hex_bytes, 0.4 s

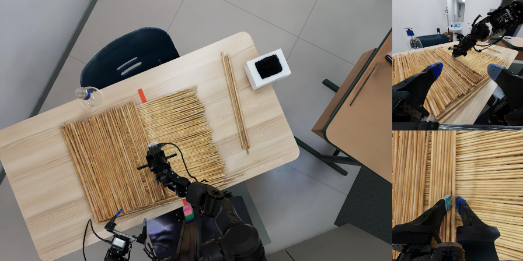R -186 1333 -29, -41 75 52, 91 26 34, 7. L -238 1221 -277, 36 -3 93, 93 -3 -36, 91. Camera 1356, 0 100 4, 100 0 0

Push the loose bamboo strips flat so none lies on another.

8017FD8007FE7FF808C2A800800800800800800000
